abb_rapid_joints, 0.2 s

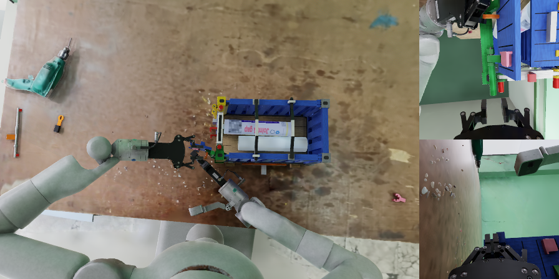R joints 19 39 -78 -106 -57 16 -17, 334 94 69, 59 81 0, -1 0 100, 4. L joints -89 79 108 -119 108 6 40, 331 76 234, 14 -96 -23, 99 14 0, 23. Camera 265 32 1150, 12 2 -99, 16 -99 0
T_ROB_R: MoveAbsJ [19.2,38.7,-77.8,-106.3,-57.4,16.0,-17.3], vmax, fine, tool0;
T_ROB_R: g_MoveTo 4.0;
T_ROB_L: MoveAbsJ [-88.9,79.3,107.7,-119.0,108.3,6.3,40.3], vmax, fine, tool0;
T_ROB_L: g_MoveTo 22.6;

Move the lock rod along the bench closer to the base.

T_ROB_R: MoveAbsJ [16.8,36.3,-77.5,-106.6,-58.3,22.4,-16.3], vmax, fine, tool0;
T_ROB_R: g_MoveTo 0.1;
T_ROB_L: g_MoveTo 23.7;
